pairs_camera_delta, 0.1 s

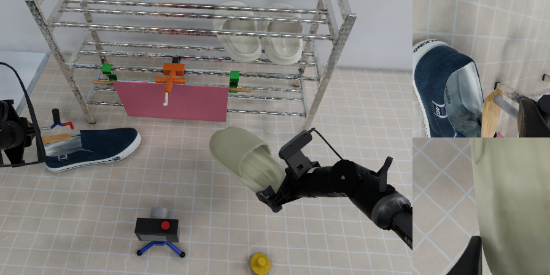R 162 107 732, -39 16 91, 76 -50 41, 94. L -423 -17 751, -7 -12 99, -10 -99 -13, 15. Camera 764, 0 -58 -81

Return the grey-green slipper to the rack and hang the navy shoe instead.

R: position x=+7 y=-13 z=-17 rotation rx=+2.5 ry=+6.0 rz=+8.5 grip=-41 | L: position x=+0 y=+0 z=+0 rotation rx=+0.0 ry=+0.0 rz=+0.1 grip=-15
